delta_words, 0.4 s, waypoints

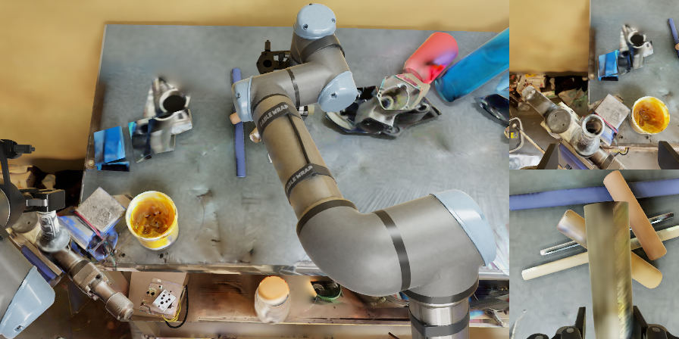R 96 1244 740, -5 100 0, 3 1 100, 43. L -363 927 392, -1 88 48, 100 1 0, 88. Camera 1349, 0 90 43, 100 0 0

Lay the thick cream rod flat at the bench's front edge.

R left 47 up 1 near 125 tipnear 1 cw 29 tipright 1 close 40
